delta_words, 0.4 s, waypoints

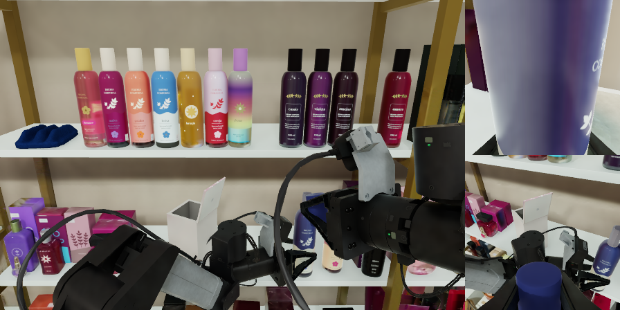R 113 196 371, -49 26 83, 87 3 50, 25. L 159 415 580, 94 -2 34, 34 -6 -94, 45. Camera 498, 0 32 95, 100 0 0

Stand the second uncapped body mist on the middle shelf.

R right 8 down 16 near 6 tipnear 4 ccw 8 tipright 4 close 25 L right 19 down 4 away 34 tipaway 3 ccw 2 close 45
